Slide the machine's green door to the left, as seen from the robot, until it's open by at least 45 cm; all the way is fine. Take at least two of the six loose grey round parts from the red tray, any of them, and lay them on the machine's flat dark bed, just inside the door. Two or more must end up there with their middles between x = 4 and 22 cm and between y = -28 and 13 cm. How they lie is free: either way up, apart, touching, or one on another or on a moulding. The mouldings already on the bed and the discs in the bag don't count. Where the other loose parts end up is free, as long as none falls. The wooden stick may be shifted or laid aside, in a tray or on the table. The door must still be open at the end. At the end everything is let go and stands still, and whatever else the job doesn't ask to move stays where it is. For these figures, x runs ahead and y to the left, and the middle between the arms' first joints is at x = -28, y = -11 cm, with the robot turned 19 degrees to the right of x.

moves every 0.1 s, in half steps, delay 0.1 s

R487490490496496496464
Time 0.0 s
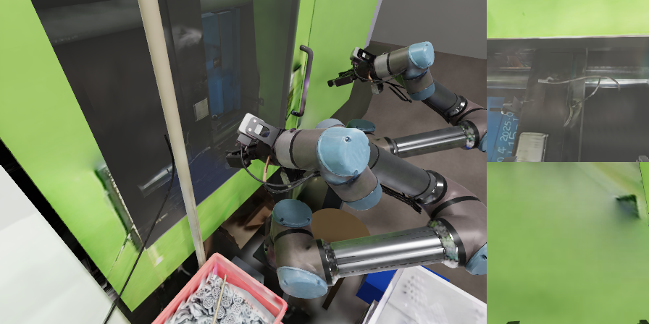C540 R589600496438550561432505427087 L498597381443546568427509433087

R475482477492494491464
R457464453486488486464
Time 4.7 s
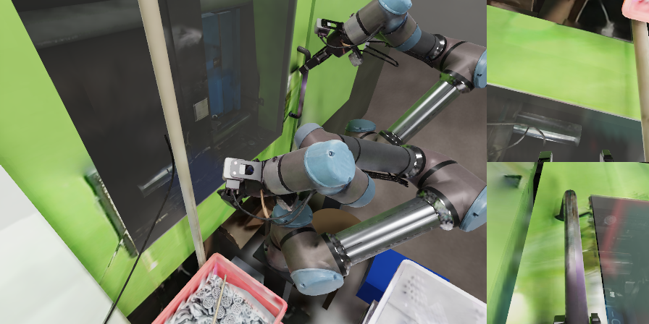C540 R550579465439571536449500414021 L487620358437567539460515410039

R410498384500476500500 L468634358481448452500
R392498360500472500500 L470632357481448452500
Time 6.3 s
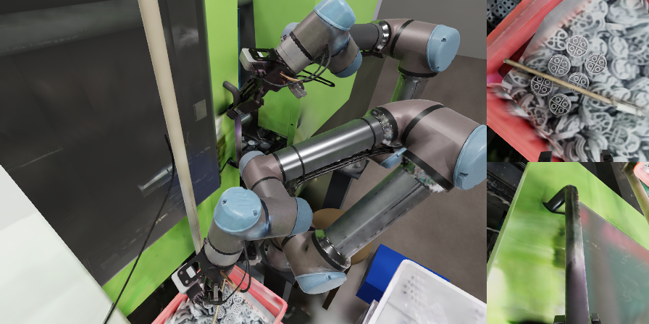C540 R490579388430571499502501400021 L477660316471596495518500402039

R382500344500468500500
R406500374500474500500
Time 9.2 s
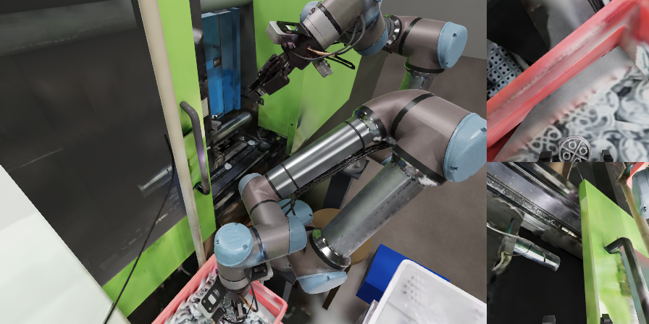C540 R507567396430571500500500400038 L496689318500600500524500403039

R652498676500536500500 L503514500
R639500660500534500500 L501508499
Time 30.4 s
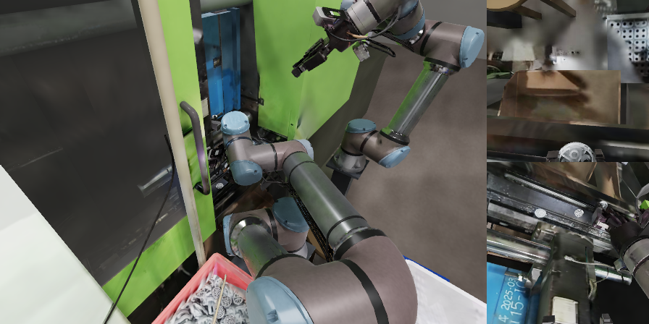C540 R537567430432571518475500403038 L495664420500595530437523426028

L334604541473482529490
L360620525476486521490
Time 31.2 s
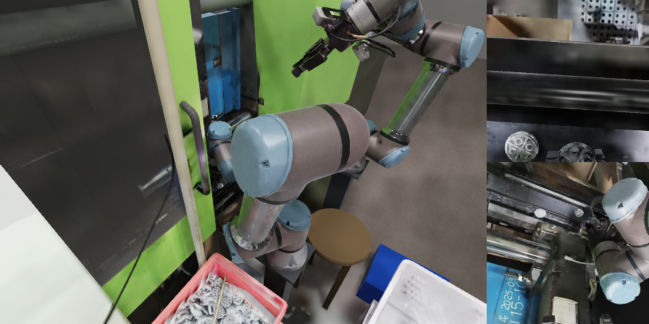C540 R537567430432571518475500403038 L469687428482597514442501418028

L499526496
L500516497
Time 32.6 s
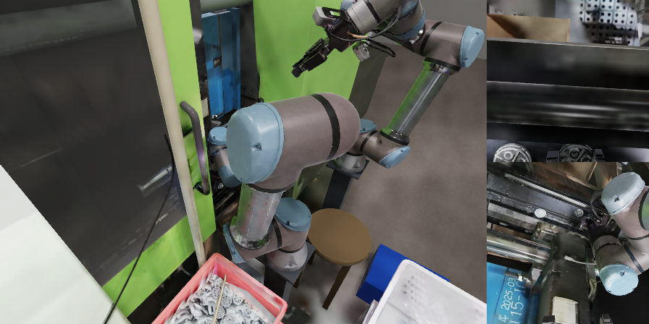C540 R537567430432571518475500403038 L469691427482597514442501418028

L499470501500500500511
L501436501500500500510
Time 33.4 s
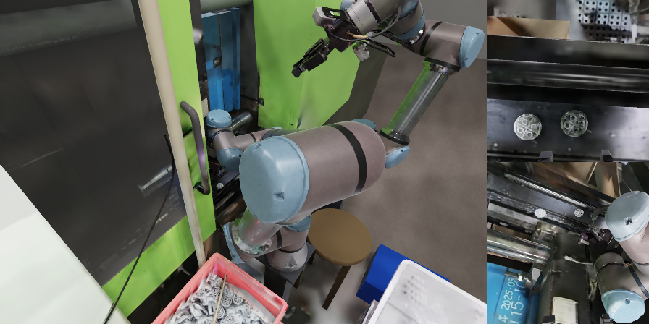C540 R537567430432571518475500403038 L469672427482597514442501418039

L501450499
L500472500
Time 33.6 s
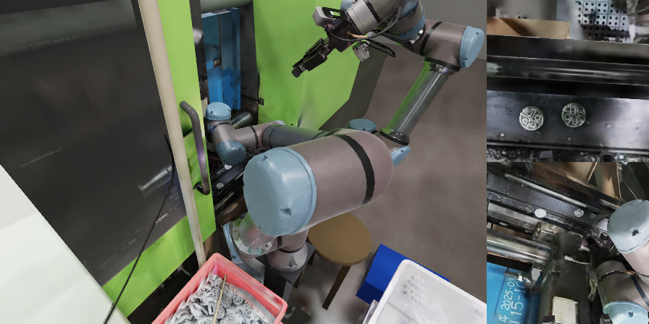C540 R537567430432571518475500403038 L469669427482597514442501418039

L500486500
L501492501
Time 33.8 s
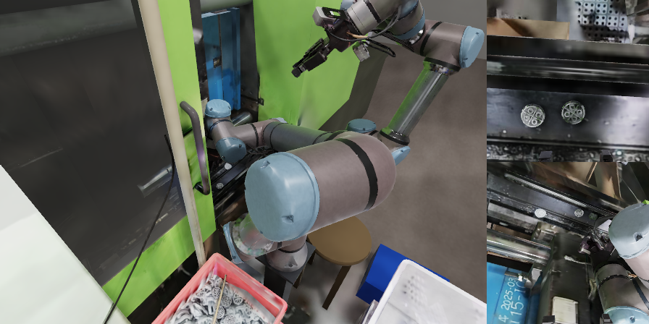C540 R537567430432571518475500403038 L469667427482597514442501418039

L500496500
hold
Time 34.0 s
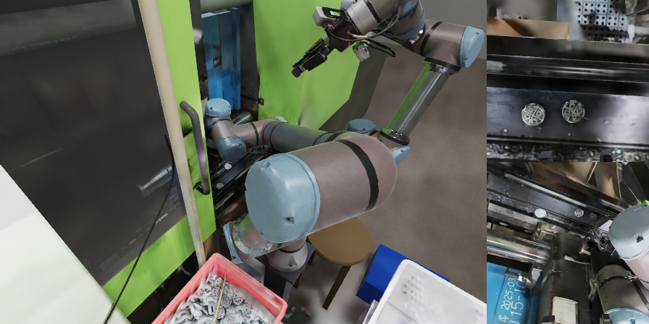C540 R537567430432571518475500403038 L469666427482597514442501418039

hold
hold
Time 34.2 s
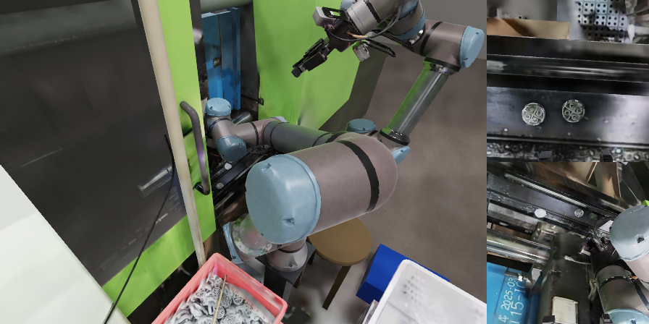C540 R537567430432571518475500403038 L469666427482597514442501418039

hold
hold
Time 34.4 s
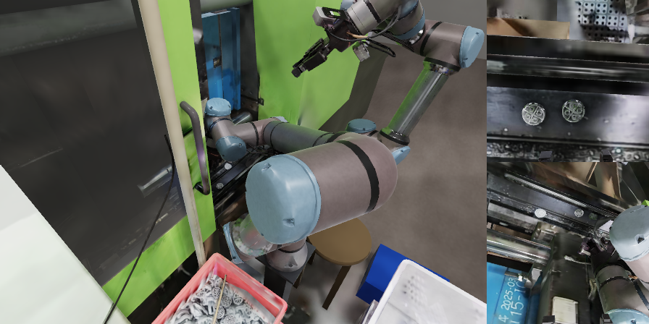C540 R537567430432571518475500403038 L469666427482597514442501418039

hold
hold
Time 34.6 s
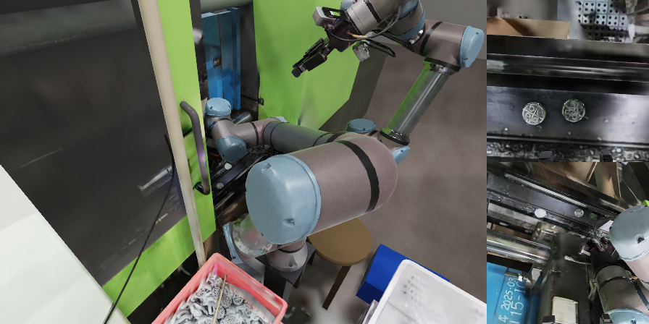C540 R537567430432571518475500403038 L469666427482597514442501418039

hold
hold
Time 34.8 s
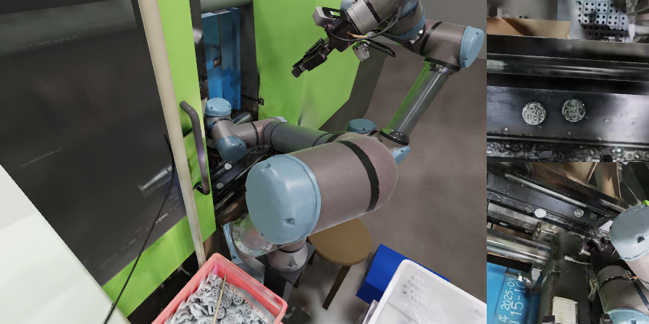C540 R537567430432571518475500403038 L469666427482597514442501418039

hold
hold
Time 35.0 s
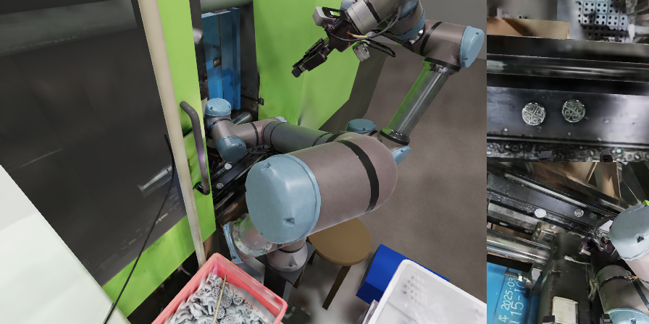C540 R537567430432571518475500403038 L469666427482597514442501418039

hold
hold
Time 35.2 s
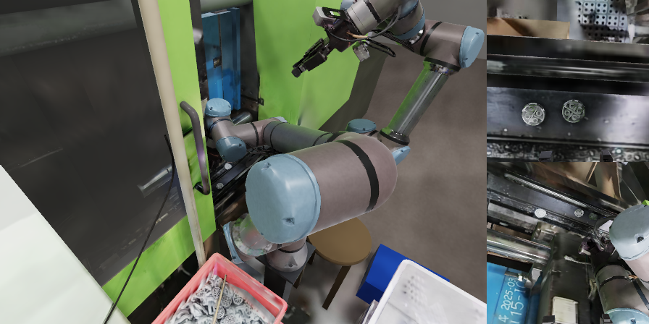C540 R537567430432571518475500403038 L469666427482597514442501418039

done
